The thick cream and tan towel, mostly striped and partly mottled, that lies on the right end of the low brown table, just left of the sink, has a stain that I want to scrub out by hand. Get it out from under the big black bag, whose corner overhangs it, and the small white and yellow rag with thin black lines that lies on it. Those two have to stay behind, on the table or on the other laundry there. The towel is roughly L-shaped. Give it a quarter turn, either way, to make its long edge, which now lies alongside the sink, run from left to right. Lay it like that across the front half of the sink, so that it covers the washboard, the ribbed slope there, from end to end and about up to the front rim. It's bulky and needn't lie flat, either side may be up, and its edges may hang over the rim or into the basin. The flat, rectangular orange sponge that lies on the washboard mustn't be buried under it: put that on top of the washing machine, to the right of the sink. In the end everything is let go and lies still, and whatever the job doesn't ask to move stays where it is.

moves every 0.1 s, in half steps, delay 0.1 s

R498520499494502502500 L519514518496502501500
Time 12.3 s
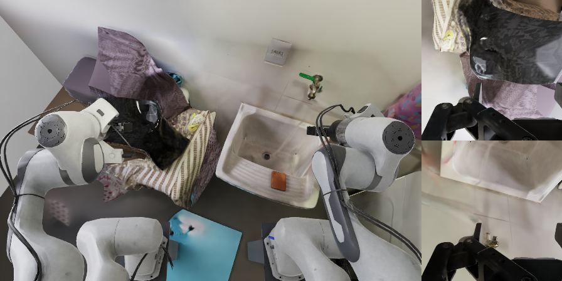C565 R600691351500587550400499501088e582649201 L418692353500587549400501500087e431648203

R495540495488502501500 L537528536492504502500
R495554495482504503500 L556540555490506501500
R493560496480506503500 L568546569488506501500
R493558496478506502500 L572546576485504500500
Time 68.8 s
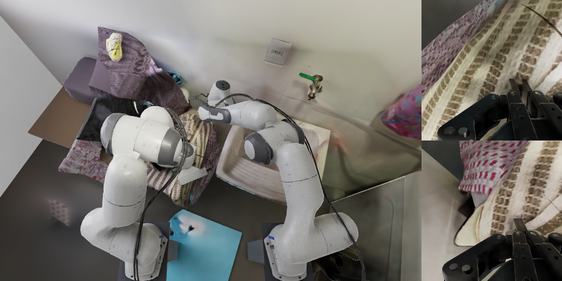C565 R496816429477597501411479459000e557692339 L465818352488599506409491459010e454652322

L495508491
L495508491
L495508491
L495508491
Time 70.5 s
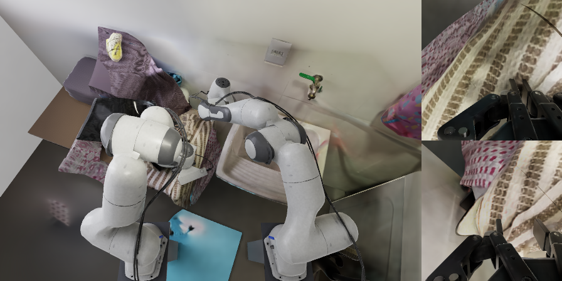C565 R495810430478597502411481459048e557687338 L465818352488599506409491459010e454652322

R482482416496498501524 L495508491
R478488409496500501514 L495508491
R480492418498500501505 L495508491
R478496417 L495508491
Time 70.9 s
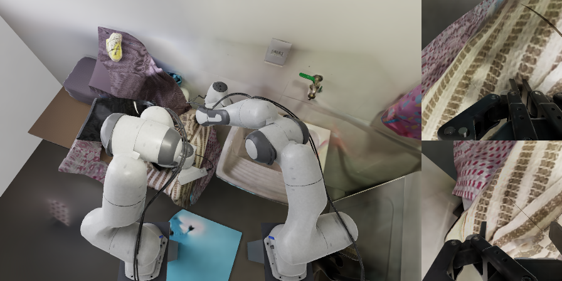C565 R492808420478598502411481459077e556679335 L465818352488599506409491459010e454652322

R477498423 L495508491
R479500429 L495508491
R486498448 L495508491
R488506464 L495508491
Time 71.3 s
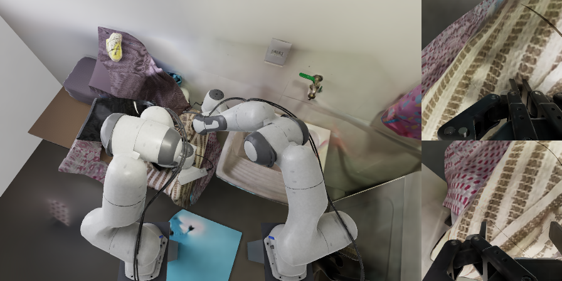C565 R489809411478598502411481459077e554675333 L465818352488599506409491459010e454652322

R492512477 L495508491
R491516484 L495508491
R491520488 L495508491
R489518490 L495508491
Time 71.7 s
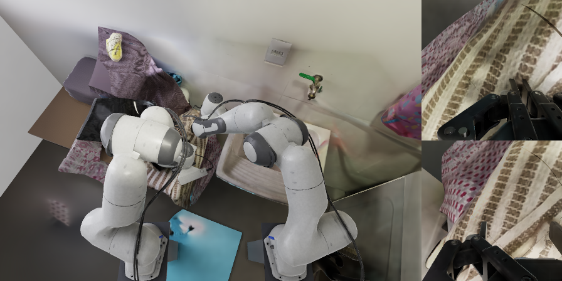C565 R488811408479598501411481459077e553674333 L465818352488599506409491459010e454652322

R488522493 L495508491
R486526495 L495508491
R487528497 L495508491
R485528500 L495508491
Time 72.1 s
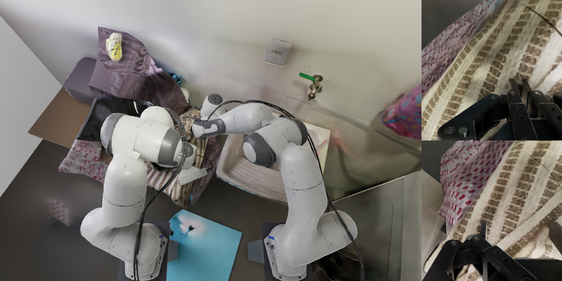C565 R488812407479598501411481459077e553675333 L465818352488599506409491459010e454652322

R486524502 L495508491
R486518504 L495508491
R487514506 L495508491
R488512507 L495508491
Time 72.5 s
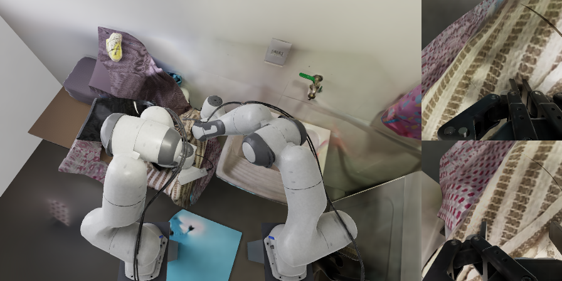C565 R488814406479598501411481459077e553676333 L465818352488599506409491459010e454652322

R488510507 L495508491
R485510506 L494508491
R487510506 L495508491
R489508505 L495508491
R493506504 L495508491
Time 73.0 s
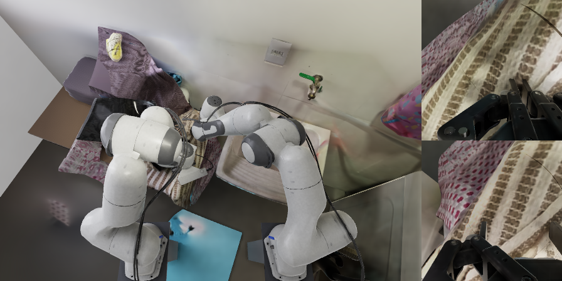C565 R487815406478598501411481459077e552677333 L465818352488599506409491459010e454652322

R495502503 L495508491
L495508491
L495508491
L495508491
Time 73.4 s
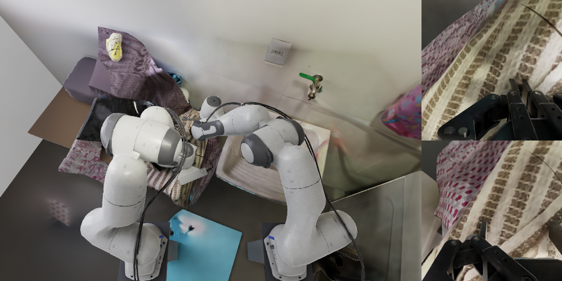C565 R486816407478598501411481459077e552678333 L465818352488599506409491459010e454652322

R501498496 L494508491
R501498496 L495508491
R501498496 L495508491
R501498496 L495508491
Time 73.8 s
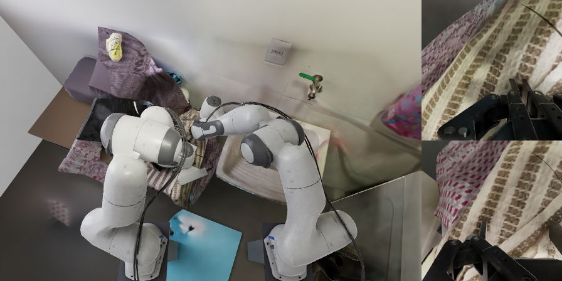C565 R486816407478598501411480459077e552678333 L465818352488599506409491459010e454652322

R501498498 L495508491
R503498497 L495508491
R503498497 L495508491
R503498497 L495508491
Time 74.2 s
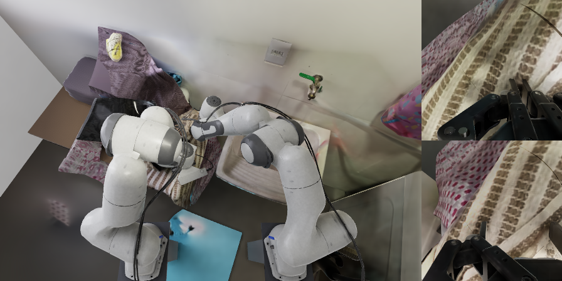C565 R486815407478598501411480459077e552678333 L465818352488599506409491459010e454652322

R503498497498500501460 L495508491
R503498497498500501460 L494508491
R503498497498498501460 L494508491
R503498497498498501460 L495508491
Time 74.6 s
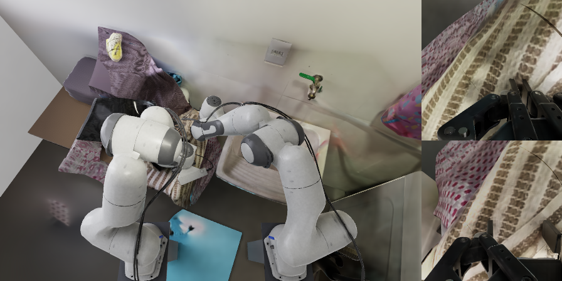C565 R486815407478597501411480459063e552678333 L465818352488599506409491459010e454652322

R503500497498498501460 L495508491
R503500497500498500460 L495508491
R501500498500498500469 L495508491
R501500498500498500479 L495508491
